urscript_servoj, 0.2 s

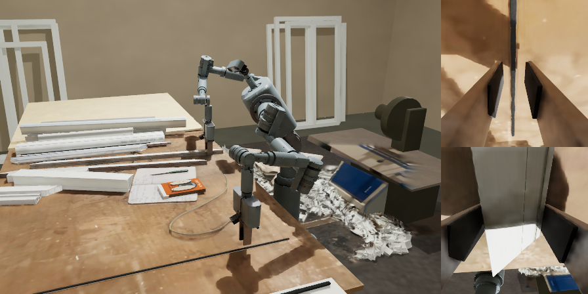R joints 46 95 -12 -91 102 77 79, 438 -20 15, 0 1 -100, 26 -97 -1, 64. L joints -55 -25 3 -84 -79 105 9, 240 938 41, 1 0 -100, 39 -92 0, 26. Base. Head 24 58. Camera 278 2141 830, 4 -94 -34, -100 -4 0
servoj([0.8073, 1.6657, -0.2023, -1.5871, 1.7784, 1.3417, 1.3792]) # right
rq_move(69) # right
servoj([-0.9672, -0.4376, 0.0467, -1.4679, -1.3862, 1.8327, 0.1637]) # left
rq_move(180) # left
set_base([0.000, 0.000, 0.0000])
set_head([0.4234, 1.0107])

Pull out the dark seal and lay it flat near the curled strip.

rq_move(84) # right
servoj([-0.9649, -0.4120, -0.0133, -1.4517, -1.3810, 1.8902, 0.1655]) # left
rq_move(179) # left
set_base([0.000, 0.000, -0.0006])
set_head([0.4246, 1.0105])
